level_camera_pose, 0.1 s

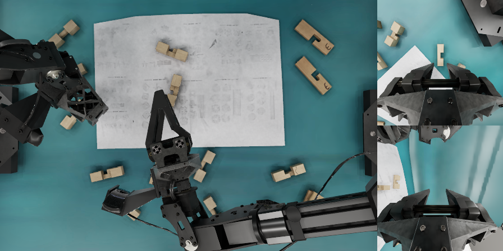R -41 467 48, -26 1 97, -2 -100 1, 48. L -235 655 63, -14 97 -21, -80 1 60, 39. Camera 698, 0 100 2, 100 0 0
R490617262474501597498400501048 L441664266486597479420501560039

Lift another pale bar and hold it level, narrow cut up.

R490617262474501597498400501049 L441669265485596478420501560040
